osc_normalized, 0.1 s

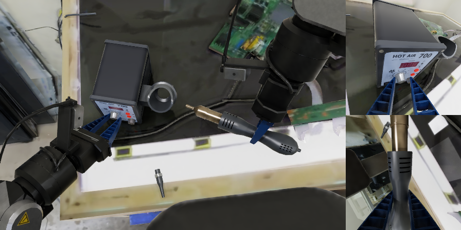R 277 -166 137, -49 28 -82, 67 -49 -56, 26. L 363 133 64, 69 -58 -44, -49 -82 29, 27. Camera 141 18 720, 32 -3 -95, -11 -99 0

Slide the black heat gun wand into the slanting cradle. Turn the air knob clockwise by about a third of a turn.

[0.000, 0.000, 0.000, 0.000, 0.000, 0.000, 1.00, -0.024, 0.016, 0.011, 0.023, 0.006, -0.005, 0.47]
